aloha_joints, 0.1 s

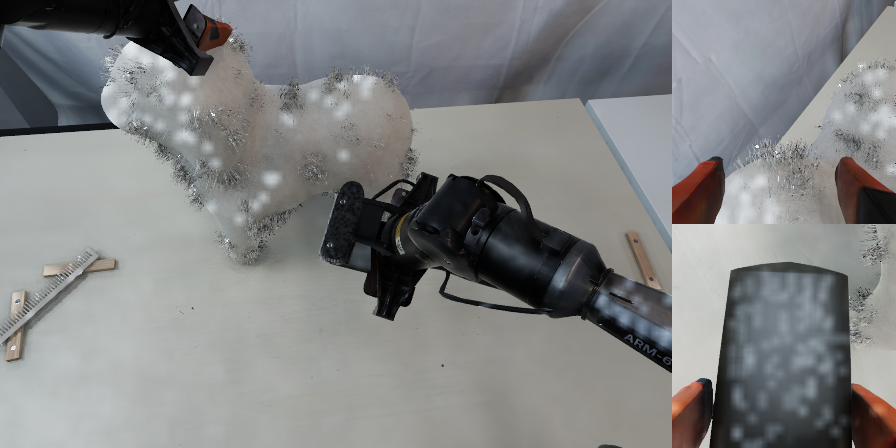R joints 39 84 -64 -16 54 -20, 293 -125 191, 43 4 -90, 82 -43 37, 68. L joints -9 113 -133 -23 63 44, 477 67 406, 64 -54 -54, -75 -59 -30, 59. Camera 1 0 701, 55 -11 -83, -14 -99 3
[-0.153, 1.976, -2.318, -0.406, 1.096, 0.770, 0.59, 0.675, 1.460, -1.118, -0.271, 0.948, -0.346, 0.68]

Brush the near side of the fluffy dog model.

[-0.153, 1.976, -2.318, -0.406, 1.095, 0.770, 0.60, 0.574, 1.406, -1.121, 0.007, 0.931, -0.214, 0.28]
